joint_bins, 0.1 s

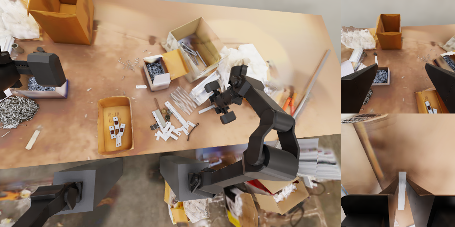R joints -19 111 70 -48 -1 49, 322 -337 12, 2 0 -100, -92 -38 -2, 10. L joints 1 69 73 -43 1 1, 351 233 291, 77 0 -63, -1 -100 0, 86. Camera 141 -21 630, 23 -18 -96, -4 -98 17

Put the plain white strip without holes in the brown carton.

129 125 130 124 128 128 18 128 128 128 128 128 128 254
